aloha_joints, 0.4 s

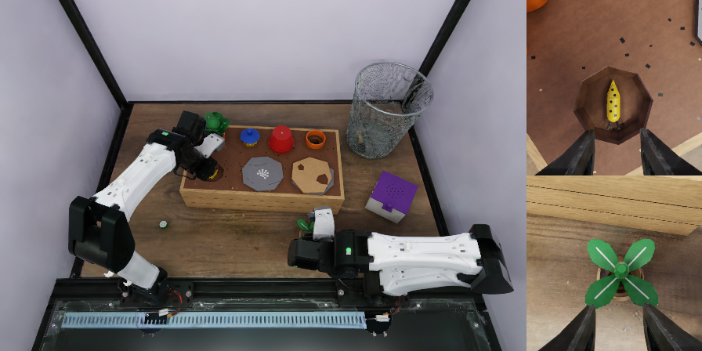R joints 83 60 43 -61 37 71, 123 -136 134, 62 8 -78, 12 -99 -1, 31. L joints -21 90 75 -54 5 13, 329 169 156, 30 -21 -93, -56 -83 0, 30. Camera -177 4 938, 53 0 -85, -1 -100 0
[-0.368, 1.570, 1.307, -0.943, 0.092, 0.230, 0.32, 1.450, 1.043, 0.758, -1.063, 0.643, 1.242, 0.33]

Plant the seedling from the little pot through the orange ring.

[-0.368, 1.570, 1.307, -0.943, 0.092, 0.230, 0.33, 1.456, 1.035, 0.755, -1.078, 0.685, 1.255, 0.32]
